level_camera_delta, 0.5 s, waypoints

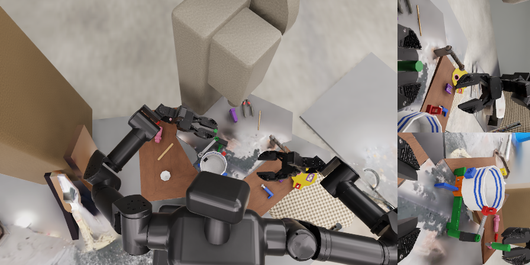R 273 1171 245, -81 57 11, 13 0 99, 54. L 77 1121 392, 92 32 -21, -25 8 -97, 16. Camera 1302, 1 95 32, 100 -1 0

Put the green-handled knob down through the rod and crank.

R501501500500500500501 L508508490489492494484
